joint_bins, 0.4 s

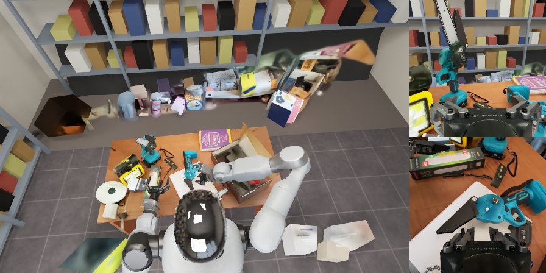R joints 27 55 -93 115 91 -28 18, 417 12 114, 29 45 -84, 89 -44 7, 28. L joints 108 -74 -35 -129 -16 14 -2, 428 227 177, 96 -12 -25, -13 -99 0, 102. Camera -140 -8 1393, 56 -3 -83, -8 -100 -1

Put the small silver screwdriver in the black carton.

132 134 109 127 108 139 112 69 128 128 128 128 128 128 128 255
